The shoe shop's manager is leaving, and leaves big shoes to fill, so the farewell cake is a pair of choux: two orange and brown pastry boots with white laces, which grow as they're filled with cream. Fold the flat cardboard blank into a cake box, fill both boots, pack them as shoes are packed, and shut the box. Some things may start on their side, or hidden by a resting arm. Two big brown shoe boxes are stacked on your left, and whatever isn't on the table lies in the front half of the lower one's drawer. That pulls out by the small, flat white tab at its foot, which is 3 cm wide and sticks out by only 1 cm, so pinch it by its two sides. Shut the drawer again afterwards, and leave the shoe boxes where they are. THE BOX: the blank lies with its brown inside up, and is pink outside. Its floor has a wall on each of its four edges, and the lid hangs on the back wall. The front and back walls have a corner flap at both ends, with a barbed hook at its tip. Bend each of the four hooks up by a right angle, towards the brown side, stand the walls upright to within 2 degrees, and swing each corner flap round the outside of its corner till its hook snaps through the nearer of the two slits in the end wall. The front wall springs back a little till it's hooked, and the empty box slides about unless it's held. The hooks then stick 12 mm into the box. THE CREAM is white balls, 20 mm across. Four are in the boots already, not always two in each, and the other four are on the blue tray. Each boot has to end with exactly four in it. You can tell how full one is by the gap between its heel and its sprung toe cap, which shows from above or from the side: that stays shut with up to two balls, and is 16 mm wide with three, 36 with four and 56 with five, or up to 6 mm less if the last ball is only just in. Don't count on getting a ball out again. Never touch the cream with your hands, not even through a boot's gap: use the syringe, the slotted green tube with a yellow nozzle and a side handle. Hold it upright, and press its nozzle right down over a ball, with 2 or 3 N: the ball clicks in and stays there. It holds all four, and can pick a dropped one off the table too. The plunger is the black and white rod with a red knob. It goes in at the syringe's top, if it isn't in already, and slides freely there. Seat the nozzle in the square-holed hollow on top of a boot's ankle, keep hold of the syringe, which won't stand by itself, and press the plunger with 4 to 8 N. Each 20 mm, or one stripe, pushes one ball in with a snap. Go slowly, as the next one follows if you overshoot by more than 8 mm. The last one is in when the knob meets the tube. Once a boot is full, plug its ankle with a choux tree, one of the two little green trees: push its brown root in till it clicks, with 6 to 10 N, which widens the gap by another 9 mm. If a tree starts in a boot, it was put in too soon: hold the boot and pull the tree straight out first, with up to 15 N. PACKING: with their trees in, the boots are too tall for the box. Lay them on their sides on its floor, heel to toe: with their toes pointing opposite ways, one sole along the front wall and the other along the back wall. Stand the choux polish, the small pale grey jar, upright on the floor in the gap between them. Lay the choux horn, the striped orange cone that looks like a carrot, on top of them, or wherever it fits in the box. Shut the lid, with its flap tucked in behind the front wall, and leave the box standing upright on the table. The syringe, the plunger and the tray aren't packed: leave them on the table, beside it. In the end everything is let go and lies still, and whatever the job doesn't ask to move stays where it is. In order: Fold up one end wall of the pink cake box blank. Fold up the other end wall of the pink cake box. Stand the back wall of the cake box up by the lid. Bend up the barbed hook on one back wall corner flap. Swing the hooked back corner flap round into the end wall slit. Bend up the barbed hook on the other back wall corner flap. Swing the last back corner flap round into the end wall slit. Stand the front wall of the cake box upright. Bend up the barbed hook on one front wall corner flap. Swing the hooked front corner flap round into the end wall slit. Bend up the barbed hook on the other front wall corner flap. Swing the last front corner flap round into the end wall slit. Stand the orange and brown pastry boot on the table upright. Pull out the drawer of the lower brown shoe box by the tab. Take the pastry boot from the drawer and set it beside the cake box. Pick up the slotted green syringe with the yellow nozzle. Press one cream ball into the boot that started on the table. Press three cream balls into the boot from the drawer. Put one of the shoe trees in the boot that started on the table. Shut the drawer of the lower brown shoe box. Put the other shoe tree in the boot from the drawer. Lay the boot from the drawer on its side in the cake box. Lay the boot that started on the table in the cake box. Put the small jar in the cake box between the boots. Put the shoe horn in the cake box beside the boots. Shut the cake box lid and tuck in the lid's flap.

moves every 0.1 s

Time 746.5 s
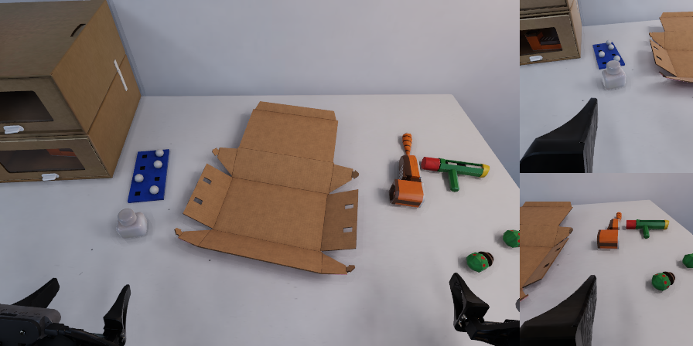C550 R583615294502532595600504496100 L442615301507531595599511489100

R494494503494498504500 L503491505495501499500
R488488507487497508500 L506481509490503499500
R484483512483496510500 L508472516488503498500
R483482516482496510500 L510469520488504498500
R481486520482497510500 L512473525487504498500
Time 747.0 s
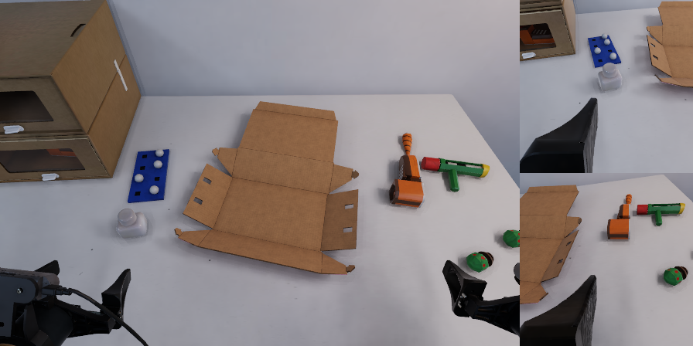C550 R579610298495550587599512499100 L444608306510545589599508485100

R480488522481498509500 L513477528486504498500
R479492526481500507460 L515481532486503498460
R479495528482501504460 L515484535486503499460
R479499531483503502476 L515488538487502500475
R478502533483502500495 L516491540487503500494
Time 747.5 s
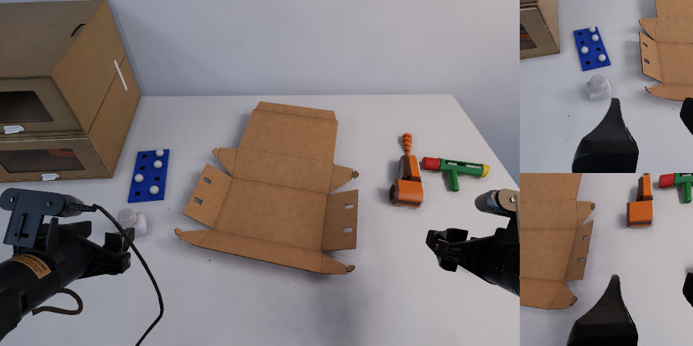C550 R570607309489571570597522494061 L449603319514563577598503479061

R475507533484502499500 L518497541487502500500
R474510532485502498500 L519502541487502500500
R481509523489502499500 L516503531491502500500
R480512522491502498500 L516506529491502501500
R477514523491502496500 L517510531491502501500
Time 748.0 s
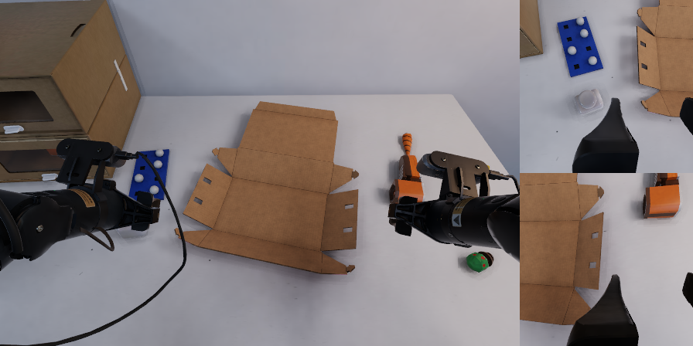C550 R560612320492583555598518488060 L456607333515575564597500476061

R478513522492502497500 L517509530492501501500
R477516521492502496500 L517512529492501501500
R476519521492502495500 L518515530492501501500
R475521520493502494500 L518516529492502501500
R475523518494503494500 L519519528492502502500
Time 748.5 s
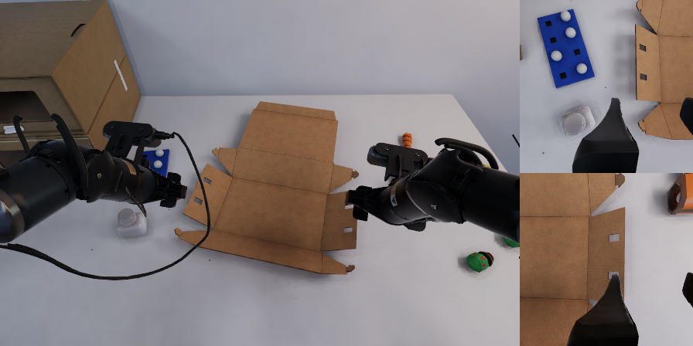C550 R550620329498590545598511483060 L462615344515583553597499474061

R474525517494503494500 L520521528492501502500
R474525516495503494500 L520521526492501502500
R482518512496502495500 L515515519494501501500
R491508507498501497500 L513514515495501501500
R498501503 L512513513496501501500
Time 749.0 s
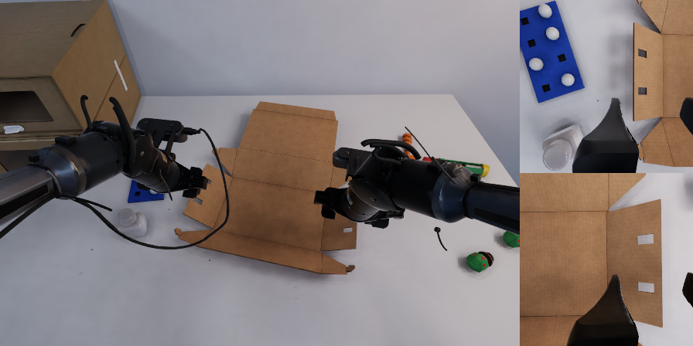C550 R541628334504592539598505479060 L468624352513589544596499473061

L513513513496501501500
L511511511497500501500
L509508510
L508506508498500500500
L508505508
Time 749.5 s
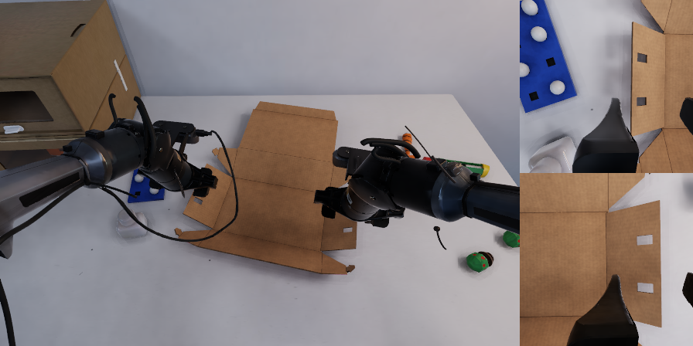C550 R542627334504592539598504479060 L470629355512591540596499473061

L508505507499501500500
L508505507499501501500
L508505507
L507502505
L505500504
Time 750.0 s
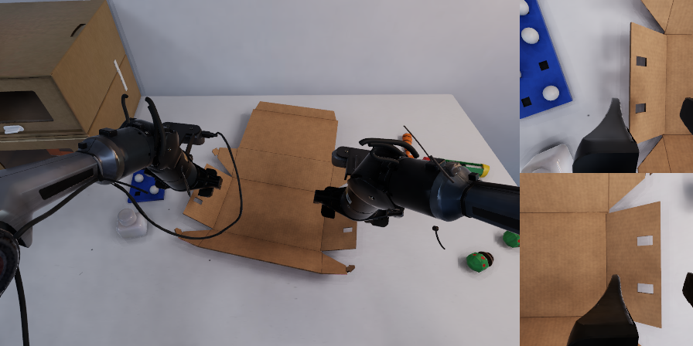C550 R542627334505592539598504480060 L472631357511592539596500473061

L504499503
L504498503
L504498503
L504498503
L504498503
L504498503
L503499502
hold
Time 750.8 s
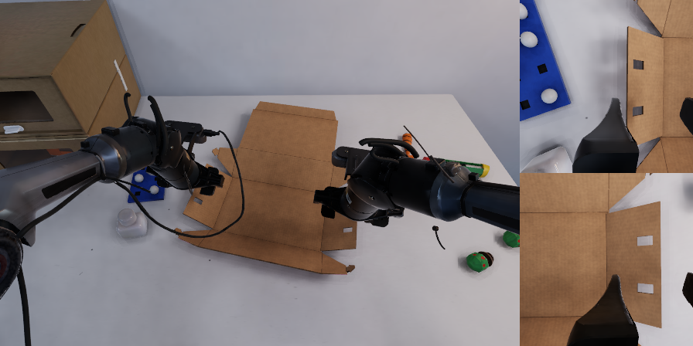C550 R542627334505592539598504480060 L473631357511591539596500473061

hold
hold
R501513505 L502513505
R503526510 L504526510499500500500
R505536513 L506535515
R507540515500502501500 L507536517
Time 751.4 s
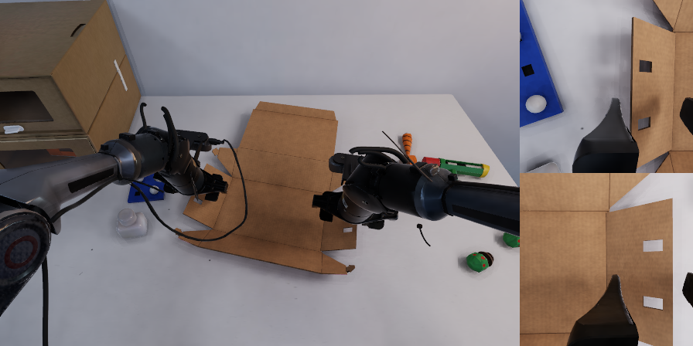C550 R542635337506592538598502480060 L474640359511593536596500473061

R504527510 L506522513
R501513506 L506508508
R498504502 L506499505
R497501502 L506497504
R496500502 L506498503
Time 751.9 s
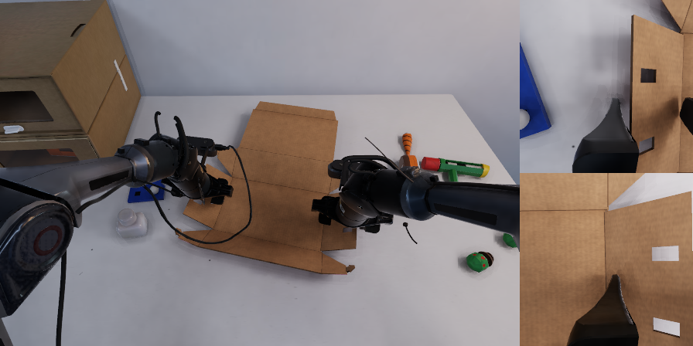C550 R543640338506592538598502479060 L475645361511592537596500473061

R495500502 L505499502
R495500502 L505499502
R495500502 L505499502
R495496502 L506496502
R494493502 L506492502
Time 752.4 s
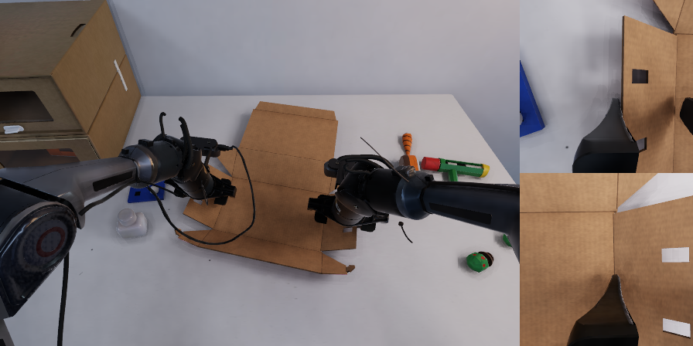C550 R541640339505592538598503479060 L477644361511592537596500473061

R494491502 L506490501
R494490501 L506489500
R490486501 L510485498
R486482502 L513480497
R481479503501499502500 L518476497
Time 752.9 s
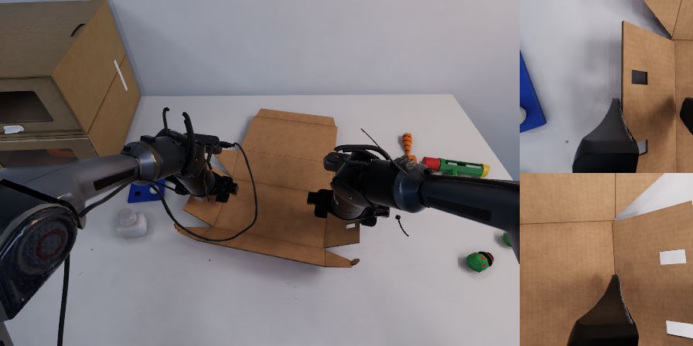C550 R541636340510593537597499476060 L478642360509593536596501474061

R476478504502498503500 L522473497502502498500
R474484504502498504500 L523479497503502497500
R475490504502498505500 L522485496503502497500
R480496503502498505500 L518490497502502497500
R483498502502498505500 L515491498502502498500
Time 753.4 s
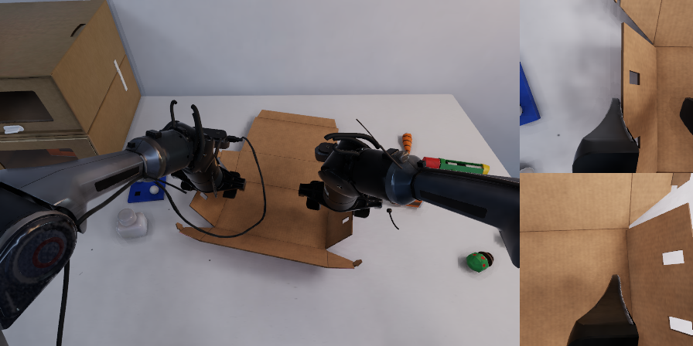C550 R537632341511592538597498477060 L482638360509593537596501474061

R486498501501498505460 L513491499502502498460
R486498501501498505460 L512492499502502498460
R486498501501498505460 L511493499502502497460
R486498501502498505474 L511493499502502497473
R487499501502498504490 L510495498502502498488
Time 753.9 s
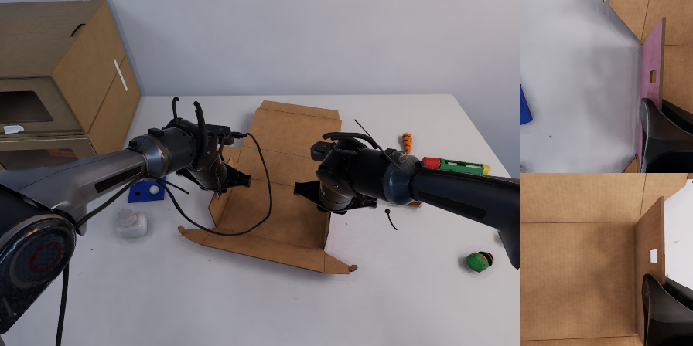C550 R534631341507592539598502478003 L485635360511592538596499473003

R494500500 L502500498
R497500500
R497500500
R497500500
R497500499500495501498 L499501487500496500498
R497500498500489501498 L497501476500491500498
R497501498500490501498 L497501479500492499498
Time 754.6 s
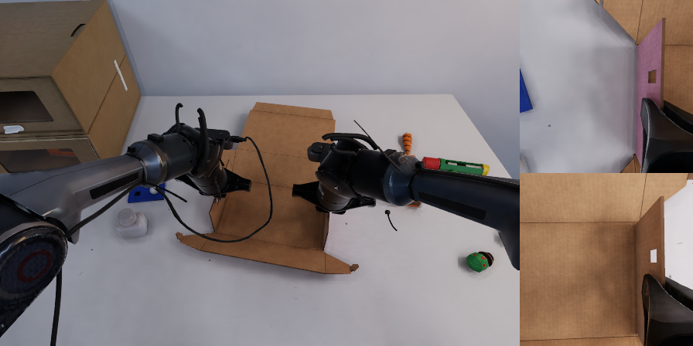C550 R533631341505592539599501484003 L484636357508592539598500478003

R498501496500490502498 L498501478499491499498
R499500496500490502498 L499500479499491499498
R499500496500490502498 L499501477499490499498
R498500497500493502498 L499500484500493499498
R497500496500494502498 L498500486500494500498
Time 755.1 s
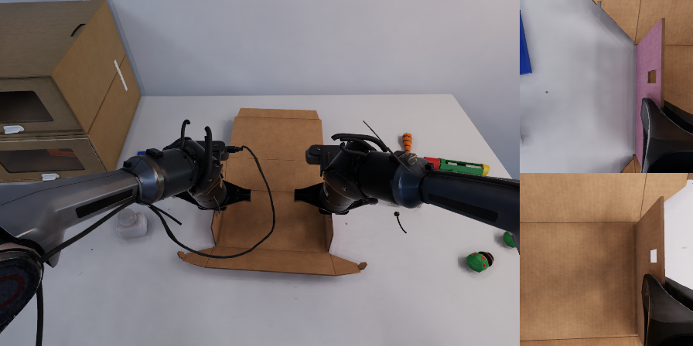C550 R533631341500592539600501496003 L483636350504592540599500489002

R497500496500495502498 L498500487500494500498
R498500496500495502498 L499500487499495499498
R498500496500495502498 L499500488499495499498
R499500496500495502498 L499500488499495499498
R498500496500495502498 L499500488499495499498
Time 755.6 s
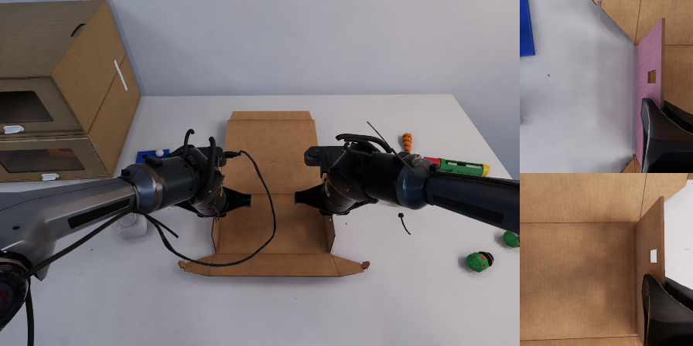C550 R533631340498592539600502502003 L482636347502592540600500495002

R498501496500495502498 L499500488499495500498
R498500496500496502498 L499500491499496500498
R498500497500497502498 L499500493
R498500497 L499500495
R498500497 L498500496
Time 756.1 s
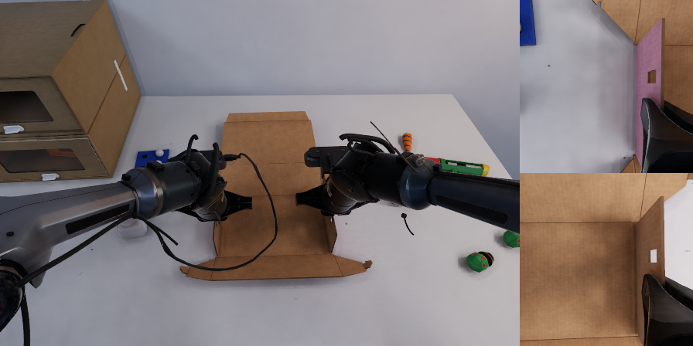C550 R533631340496592539600502505003 L482636345501592540600500498002

R498500497 L498500496
R498500497 L498500496
R498500497 L498500496
R498500498 L498500497
R498500498 L498500497
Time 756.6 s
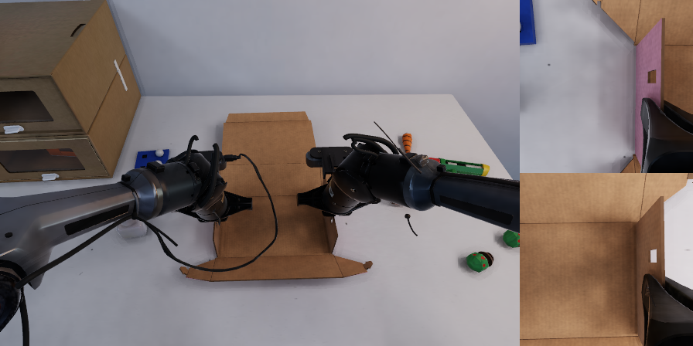C550 R534631340495592539600503505003 L482636345501592540600500498002

R498500499 L498500497
R498500499 L498500498
R498500499 L498500498
L498500498
L498500498
R498500499 L498500498
L498500498
L499500498
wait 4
R499500499500500500522 L500499500500500500522
R498500498500500500522 L500499500500500500522
R500481495500500500514 L500480497501500499515
R503461494 L501460493
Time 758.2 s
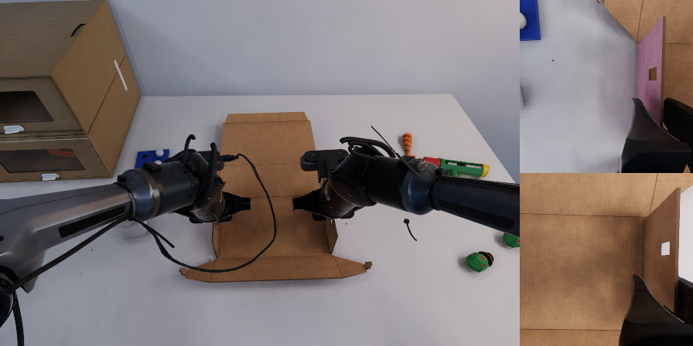C550 R531630338493592539599503510023 L481633343500592540600500500023

R506447496501503501500 L504451493502503499500
R506442498502504503500 L507450494502505499500
R505449510504503509500 L514469499504512498500
R505455522506502514500 L519485503506518498500
R506469522505502512500 L517495505505516498500
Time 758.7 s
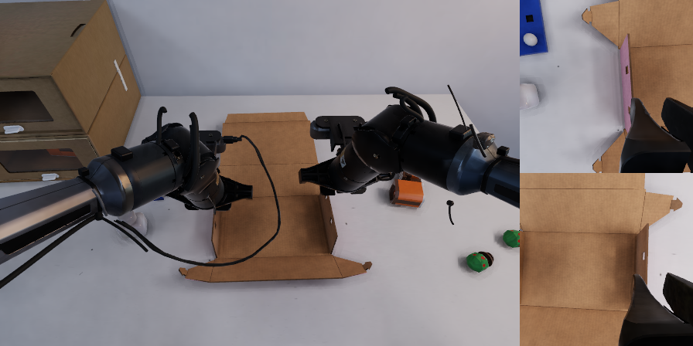C550 R531612339484590542599512511023 L485620340506591541599499488023

R504469526507502514500 L520498507506517497500
R502465530509501516500 L522500507507519496500
R503468527508501514500 L518500507507517497500
R502465528509501516500 L519500507507518497476
R502463531509501518500 L521499508508519496476
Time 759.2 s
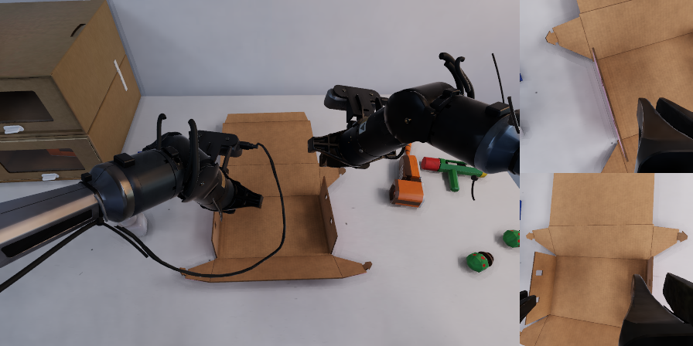C550 R531603348467581548594529515023 L493621340519588544594497466005

R503468526508502515500 L517499508507516497490
R503471529507501516540 L518500508507517496500
R502475533506501518540 L520501509507519496500
R502482539505501521540 L523503509508523496500
R502492541503501521540 L525504510509524496500
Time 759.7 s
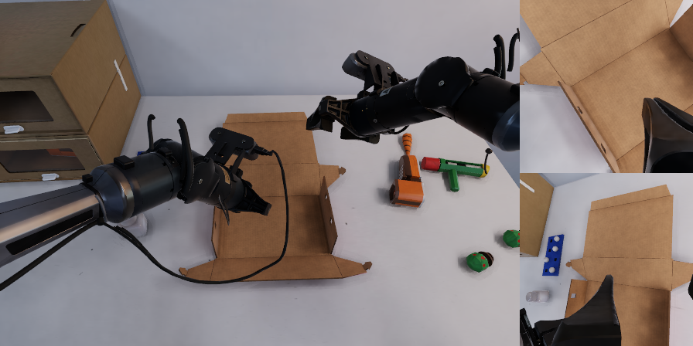C550 R530595359447566554584550520080 L501620340536583543581496441000

R503505541500500521528 L525506510509524497500
R503513542498500521510 L524506510509524497500
R503521539496499520500 L520507510508520497500
R503526534494499518500 L517507510508516497500
R502525528493498515500 L513506511507512497500
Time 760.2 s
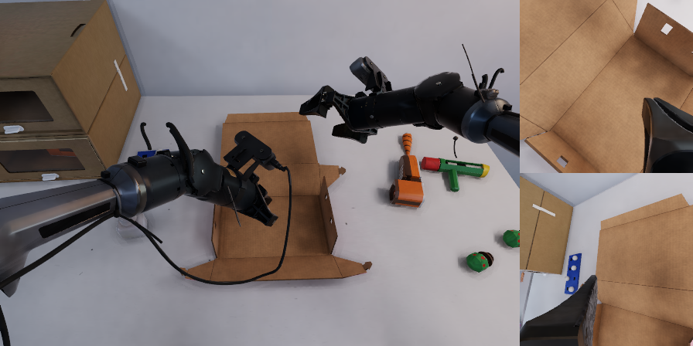C550 R530604375432552552568571518099 L510623338552578536559498420000

R502526525493498514500 L509509511506509498500
R502527525493498514500 L506514510504506499500
R503529526493498515500 L505516509504505499500
R504518519494499511500 L502513508503502500500
R505518518494499511500 L500516507
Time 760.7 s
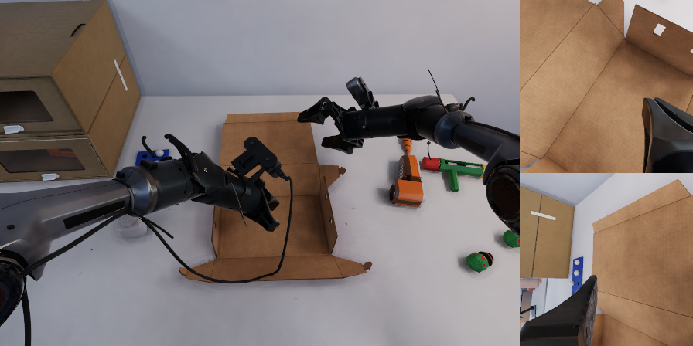C550 R529618383424546545556582512099 L513627338557575533551499414000

R504520521494498512500 L498520507
R504525525493498515500 L498525506
R505519518494499511500 L498520506
R506507509496500507500 L497524506
R506495503498500505500 L497527506501500501500
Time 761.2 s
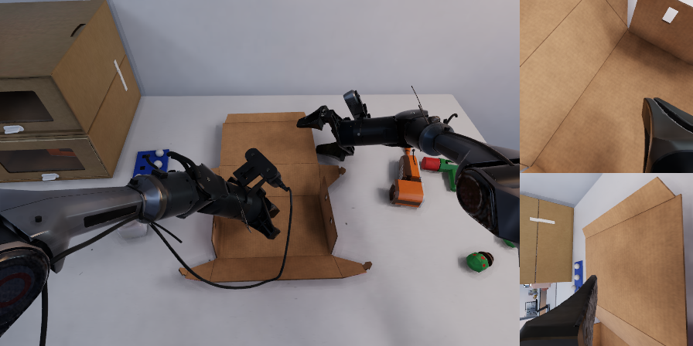C550 R529628389419540542547588508099 L513634338557575534551499414000

R505490502499500504500 L497525505
R506491502499500504500 L496523504
R506492503499500503500 L495521504
R506492503499500503500 L495521504500499502500
R506492503499500503500 L495518504
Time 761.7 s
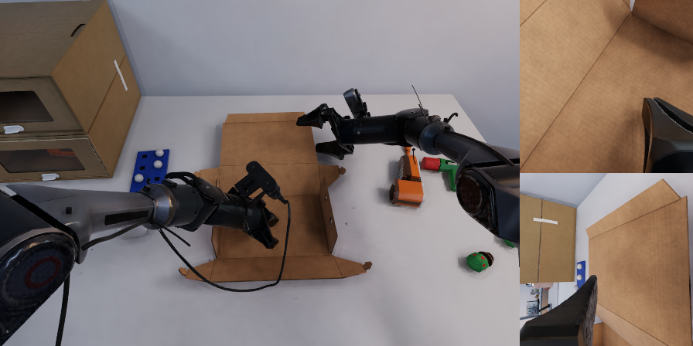C550 R529627390418539542547588508099 L513642338557575533550499414000

R506494502498500503500 L495515503
R507495501498500503500 L494514502500499502500
R507495501498500503500 L494514501499499503500
R507496502498500503500 L494515501499499503500
R507496502498500503500 L494515501499498503500
